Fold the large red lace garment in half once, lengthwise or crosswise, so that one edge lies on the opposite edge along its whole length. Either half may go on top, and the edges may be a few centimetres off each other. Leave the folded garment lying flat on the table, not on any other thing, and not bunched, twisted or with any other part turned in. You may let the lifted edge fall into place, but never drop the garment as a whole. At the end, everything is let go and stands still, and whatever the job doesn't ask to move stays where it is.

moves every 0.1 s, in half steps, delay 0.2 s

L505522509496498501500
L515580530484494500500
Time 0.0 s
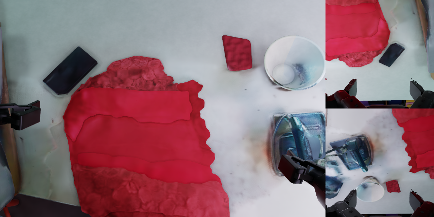C576 R574647260511588546402501521088 L429645288507588548402498518088

L524664551470486500500
L520742556455478499500
L507796535445472500500
L490818498441468499500
L487704484462478500500
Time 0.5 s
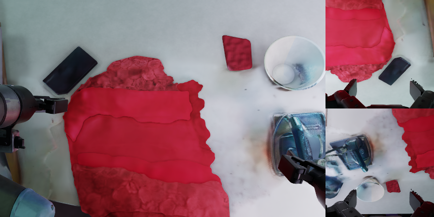C576 R574647260511588546402501521088 L432677296504596529400501509088

L478688459464478499500
L473682439464478499500
L465712416458474500500
L478626436474482500500
L489554469488492500500
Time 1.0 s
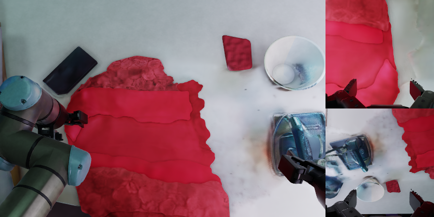C576 R574647260511588546402501521088 L428731288502600494401501488088

L497512492
hold
hold
hold
L498502500500500500460
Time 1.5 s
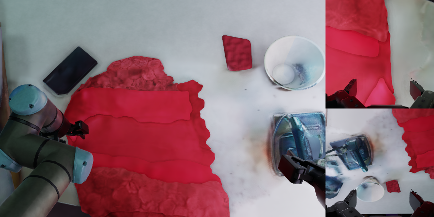C576 R574647260511588546402501521088 L426742282502599486402500482088

L498504500500500500460
L498506498500500500460
L498506498500500500465
L496504499500498500481
L496504499500498500489
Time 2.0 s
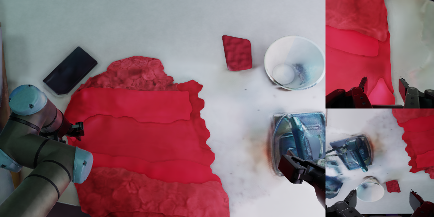C576 R574647260511588546402501521088 L425743282503599486402500482052

L496506499
L498506498
L498506498
L498504498
L498506498
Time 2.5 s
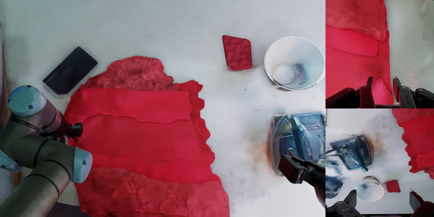C576 R574647260511588546402501521088 L425744282503599486402500482037

L498506498
L500506498
L500506498
L500504500
L500504500
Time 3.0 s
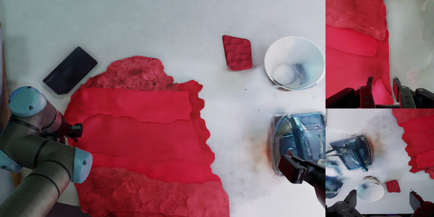C576 R574647260511588546402501521088 L424745282503599486402500482037

L500504500
L500506500
L500506498
L500504498
L500504498
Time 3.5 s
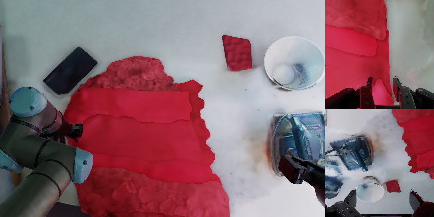C576 R574647260511588546402501521088 L424746282503599486402500482037

L500506500
L500506500
L500506500
L500504498
L500506498
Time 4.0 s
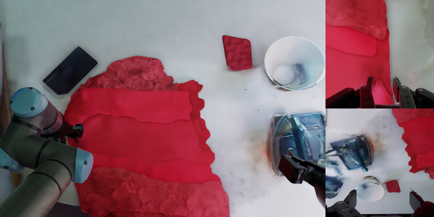C576 R574647260511588546402501521088 L424747282503599486402500482037

L500506498
L500504500
L500504500
L500504500
hold
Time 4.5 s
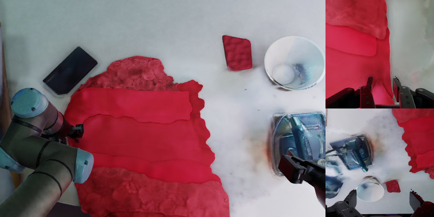C576 R574647260511588546402501521088 L424748282503599486402500482037

L500504498
L500506498
L500504498
L500500500
L500500500
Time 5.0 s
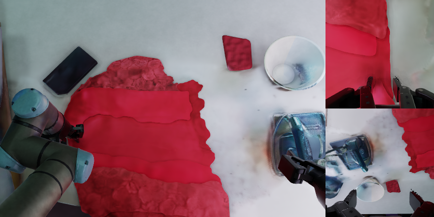C576 R574647260511588546402501521088 L424748282503599486402500482037

hold
hold
hold
L500500500500500500463
L500500500500500500463
L500500500500500500464
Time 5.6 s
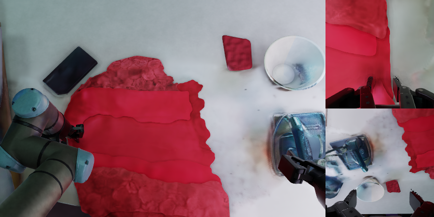C576 R574647260511588546402501521088 L424749282503599486402500482036

L500500500500500500480
L500500500500500500491
L500500500500500500491
L500500500500500500491
hold
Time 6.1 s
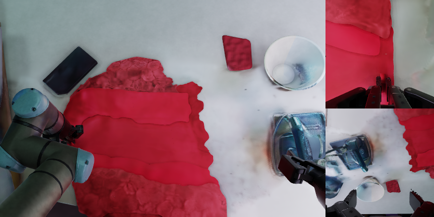C576 R574647260511588546402501521088 L424748282503599486402500482010

hold
hold
hold
L504480499
L506458501
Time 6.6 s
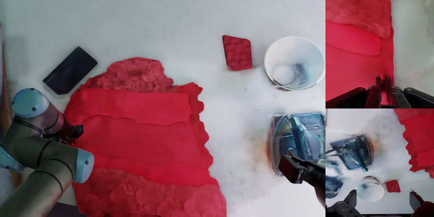C576 R574647260511588546402501521088 L424748282503599486402500482009

L519428503500500502491
L527416506
L544406510501500504491
L552404510
L565406513501500504491
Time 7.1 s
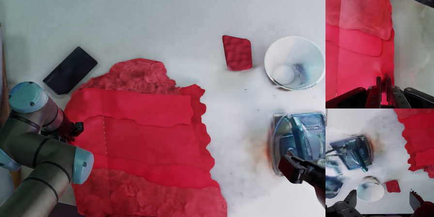C576 R574647260511588546402501521088 L428736282502599486402499482009

L569408512501500504491
L577414515
L579416515499500504491
L583422516
L585424516
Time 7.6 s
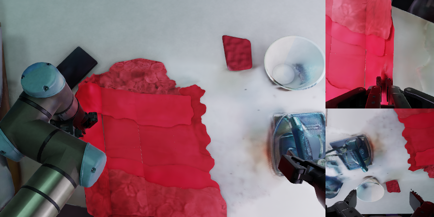C576 R574647260511588546402501521088 L443715285499599486402496482009

L585428516500502502491
L587428515
L589430515501500504491
L591432517
L593434516499500504491
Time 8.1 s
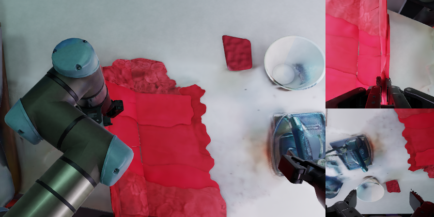C576 R574647260511588546402501521088 L463698289497599485402494482009

L591436517
L583444514
L572450512
L541472506
L516488502
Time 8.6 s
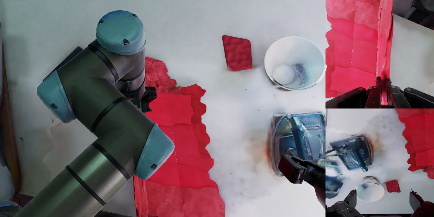C576 R574647260511588546402501521088 L483683293495599485402492482009

hold
hold
hold
hold
hold
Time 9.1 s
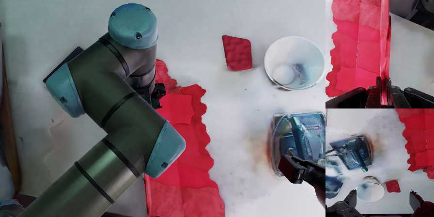C576 R574647260511588546402501521088 L487681293495599485402492482009

hold
L507502507501500504491
L528510522497500508491
L559526544494500515492
L588546564493498519491
L610570575494498525492
L625594579492498529491
L632616573493500533492
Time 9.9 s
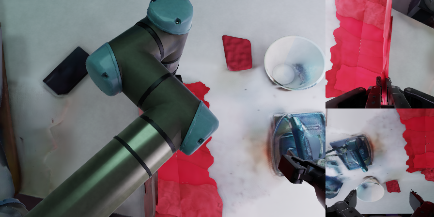C576 R574647260511588546402501521088 L501688304483597481404480482009

L631636566493500533491
L621648553495502533491
L605648539496502531491
L584636524498504527491
L561612513499502520492
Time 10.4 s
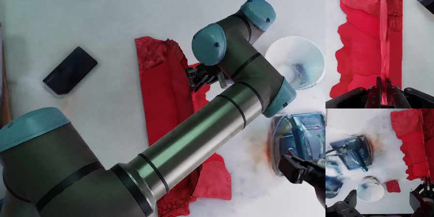C576 R574647260511588546402501521088 L527714317462589477411458483009

L535574507498502512491
L514534502499500506492
L504510499
hold
hold
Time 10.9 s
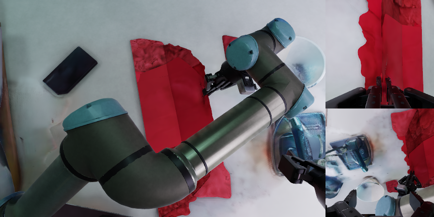C576 R574647260511588546402501521088 L537732320451584477416447485009

hold
L504498499500500500522
L507492503502500498522
L513474506501500494522
L517460508503500492513
L520434509502500486500
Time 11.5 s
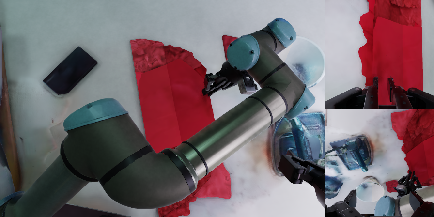C576 R574647260511588546402501521088 L538732320452585477416448485031

L518420512504500483500
L509402507503500479500
L501396504505500479500
L481394497505500479500
L473398494505500479500
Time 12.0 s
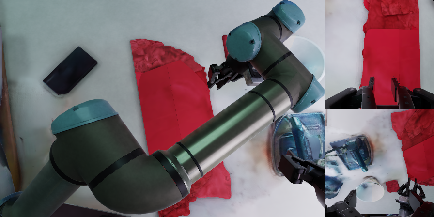C576 R574647260511588546402501521088 L541716322462590479411458484031

L458402488503500479500
L452406487503500481500
L447420486504500483500
L450434487504500487500
L469464493501500492500
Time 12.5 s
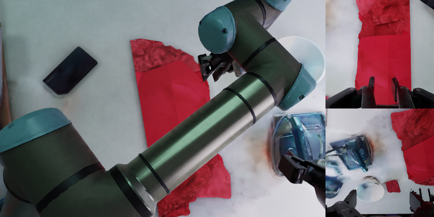C576 R574647260511588546402501521088 L532693319477596482405474483031

L488482498
hold
hold
hold
hold
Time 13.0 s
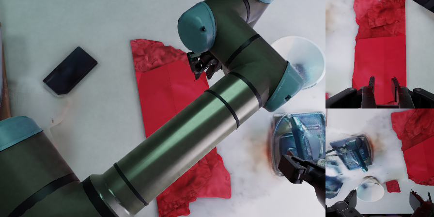C576 R574647260511588546402501521088 L529688318480596482404477483031

hold
hold
hold
hold
hold
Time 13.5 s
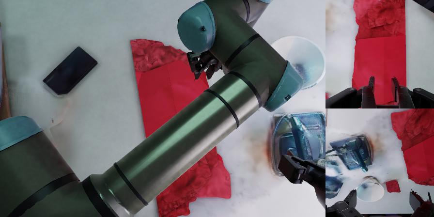C576 R574647260511588546402501521088 L528688318480596482404477483031

hold
hold
hold
hold
hold
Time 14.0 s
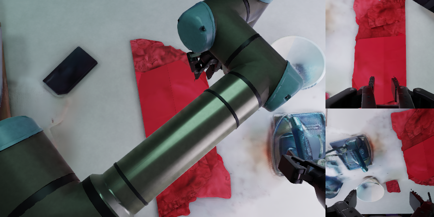C576 R574647260511588546402501521088 L528688318480596482404477483031

done
